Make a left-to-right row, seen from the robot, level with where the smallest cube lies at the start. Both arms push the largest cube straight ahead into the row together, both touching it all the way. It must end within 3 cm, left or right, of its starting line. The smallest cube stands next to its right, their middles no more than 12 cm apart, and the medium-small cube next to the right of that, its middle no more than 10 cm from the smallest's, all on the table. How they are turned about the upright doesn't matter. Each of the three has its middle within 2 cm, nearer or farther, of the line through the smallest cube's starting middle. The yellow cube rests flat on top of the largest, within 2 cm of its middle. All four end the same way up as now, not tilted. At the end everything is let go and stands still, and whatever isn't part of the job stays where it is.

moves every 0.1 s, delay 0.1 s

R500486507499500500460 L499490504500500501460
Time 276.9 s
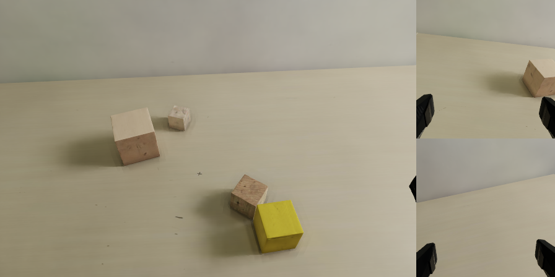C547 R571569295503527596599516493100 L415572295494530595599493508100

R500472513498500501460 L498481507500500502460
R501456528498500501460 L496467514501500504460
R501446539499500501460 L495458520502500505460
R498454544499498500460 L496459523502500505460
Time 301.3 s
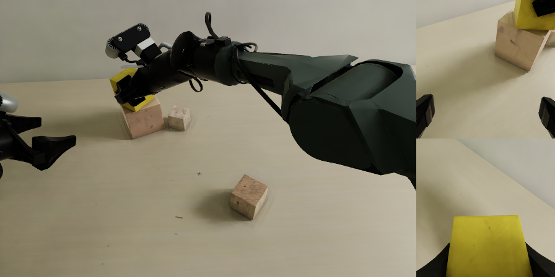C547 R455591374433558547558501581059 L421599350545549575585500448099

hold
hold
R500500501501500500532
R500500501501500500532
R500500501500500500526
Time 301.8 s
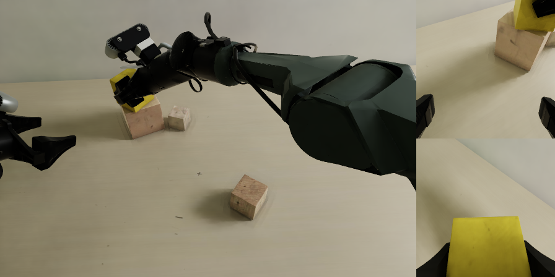C547 R455591375434558548558501581086 L421599350545549575585500448099

R500500500500500500507
hold
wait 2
R510489492
R520479485500499500500
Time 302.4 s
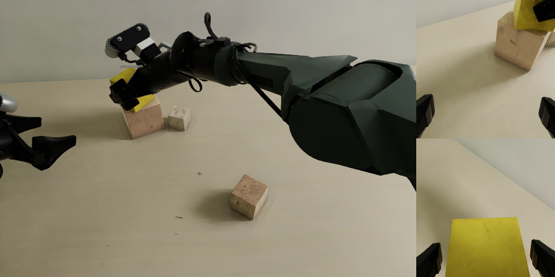C547 R456591373434559546558501582090 L421599350545549575585500448099

R528473479500499500500
R532469479500500500500
R536471480
R526481487
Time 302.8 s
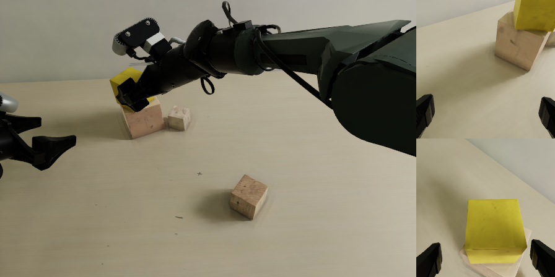C547 R464584365434560545557501582090 L421599350545549575585500448099

R526492485499501498500
R529500480497501496500
R534503474495500494500
R527501481497500495500
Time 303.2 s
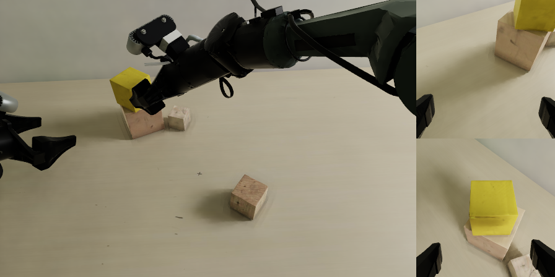C547 R473583358437564543557501582090 L421599350545549575585500448099

R526504481496500494500
R528510477495500493500
R532516472493500491500
R525513478494499493500
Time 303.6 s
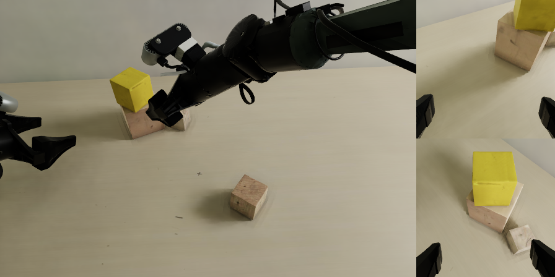C547 R481586351442571540557500582090 L421599350545549575585500448099

R525513478493499493500
R528513475493500492500
R533515471492500491500
R526512476494500493500
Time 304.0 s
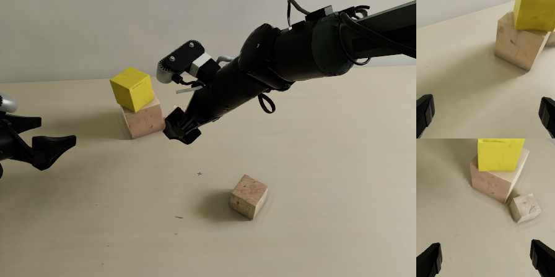C547 R489591343448578535556501583090 L421599350545549575585500448099

R527512476494500493500
R529512474494500493500
R533514470493500491500
R527511477494500493500
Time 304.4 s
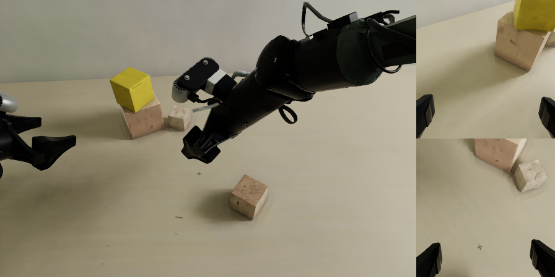C547 R498595335455584530556500583090 L421599350545549575585500448099

R527511476494500493500
R530511474494500492500
R533512470493501492500
R528510475494501493500
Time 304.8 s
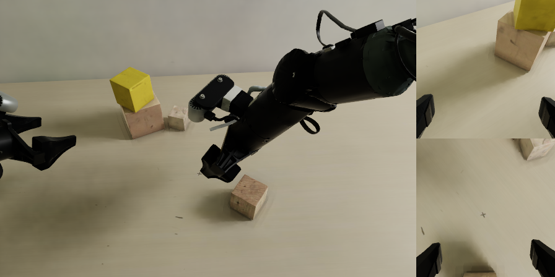C547 R505598328461588526556500583090 L421599350545549575585500448099

R524509478495501494500
R521507481496501494500
R520506483496501495500
R518506484496500496500
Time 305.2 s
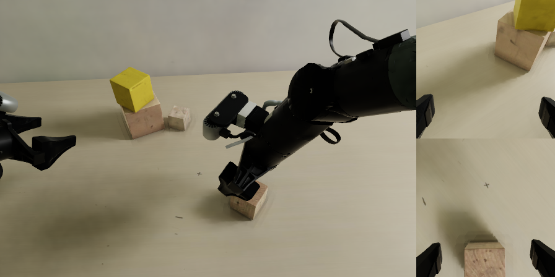C547 R511600322467591523556500583090 L421599350545549575585500448099

R516505486496500496500
R514504488497500497500
R512503489497500497500
R511503490497501497500
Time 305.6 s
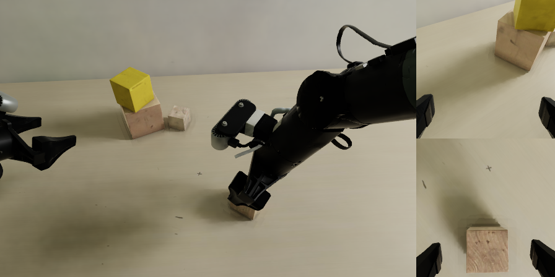C547 R514601319469593521556500583090 L421599350545549575585500448099

R511503490497501497500
R512503490497501497500
R510503491498501498500
R507502493
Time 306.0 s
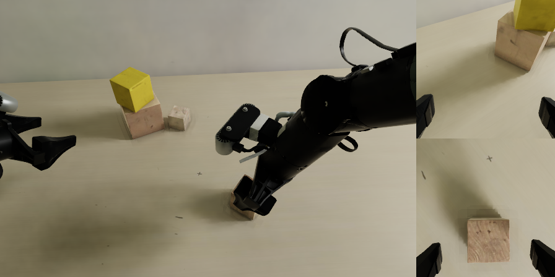C547 R516602317471594520556500583090 L421599350545549575585500448099

R506501496
R504500497
R504500498
R504500498
R504500498
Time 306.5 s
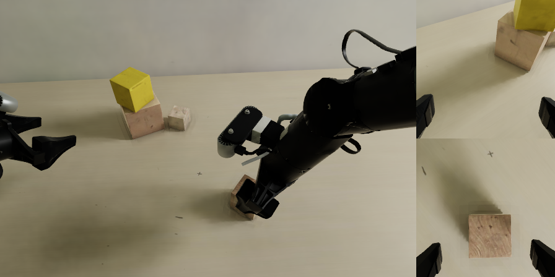C547 R517602317472594519556500583090 L421599350545549575585500448099

R503501498
R502501498
hold
hold
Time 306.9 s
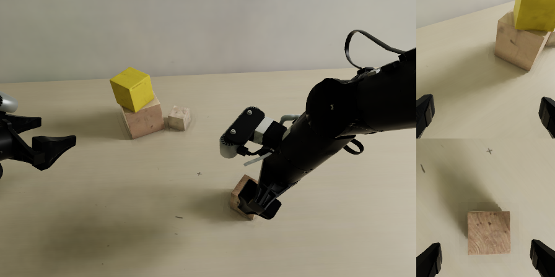C547 R518602316472594519557500582090 L421599350545549575585500448099

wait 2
R497510503
R495518505
R493523507
R493522507
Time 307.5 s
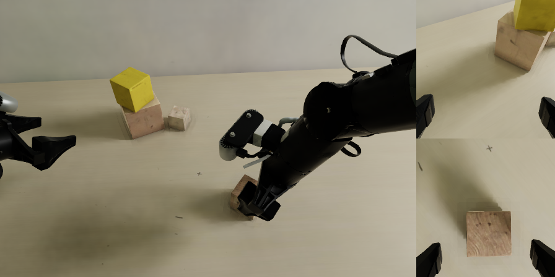C547 R518606317473594518557500582090 L421599350545549575585500448099

R492519506
R492515506
R493512505
R493510505
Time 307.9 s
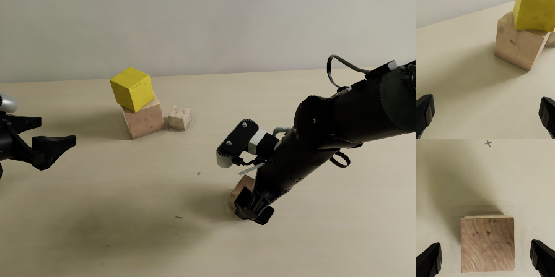C547 R517611318473595518557501582090 L421599350545549575585500448099

R493509506
R493509506
R494508506
R494506506
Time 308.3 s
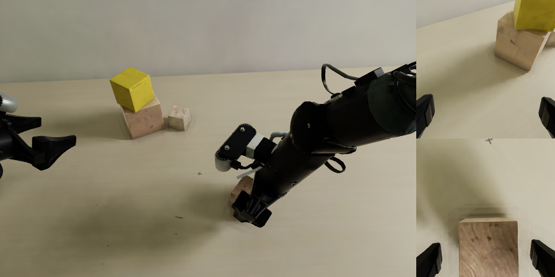C547 R517613318473595518557501582090 L421599350545549575585500448099

R494504505
R494503505
R495502505
R495502505
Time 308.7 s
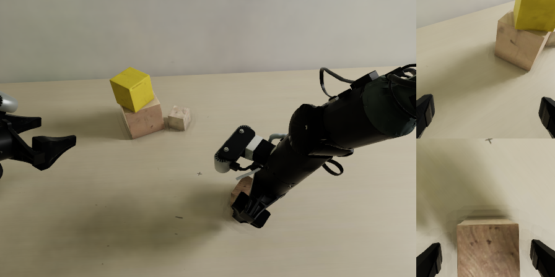C547 R516614318473595518557501582090 L421599350545549575585500448099

R495501505
R495501504502500501460
R496501503502500501460
R497501502501500500460
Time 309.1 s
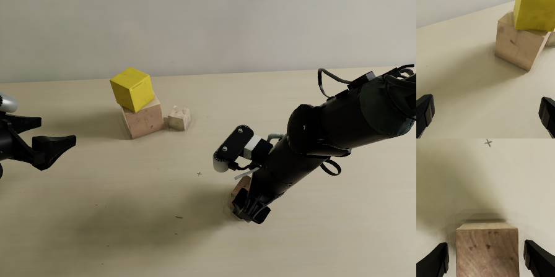C547 R515614319472594519557500582053 L421599350545549575585500448099

R499501501500500500460
R500501500500500500460
R500501499500500500460
R500501499500500500460
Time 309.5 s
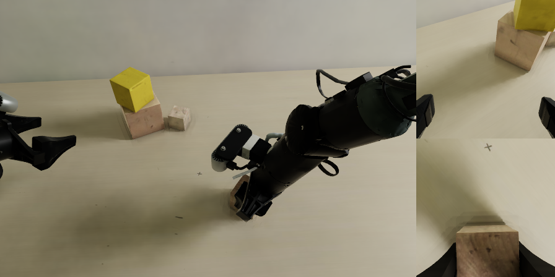C547 R515614320472594519557500582050 L421599350545549575585500448099

hold
hold
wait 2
R498490507
R495480515499501501490
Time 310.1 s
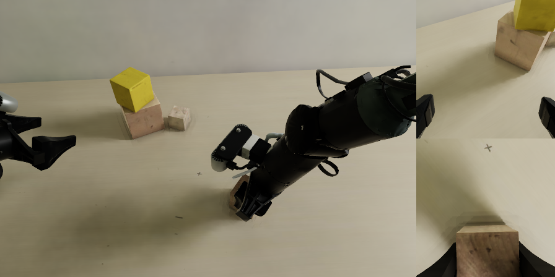C547 R515614320472594520557500582050 L421599350545549575585500448099

R491476527499503501490
R489476535499505501490
R491480537499506500490
R493485539499507499490
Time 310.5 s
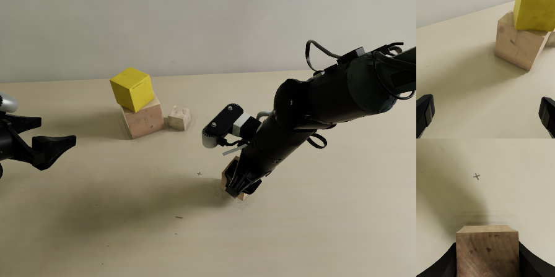C547 R510608330471593520560501580050 L421599350545549575585500448099

R494488540499508499490
R494490541499509499490
R495491543499510499490
R496492544499510499490
